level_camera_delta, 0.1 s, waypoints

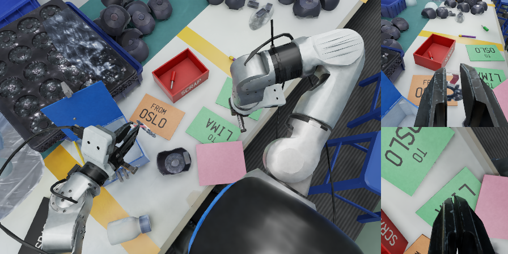R 131 588 227, 13 99 10, 19 7 -98, 0. L -120 477 152, 47 28 84, 88 -5 -48, 11. Camera 690, 0 95 31, 100 0 0

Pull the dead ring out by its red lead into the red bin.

R500500501499500500500 L510491533498495501489
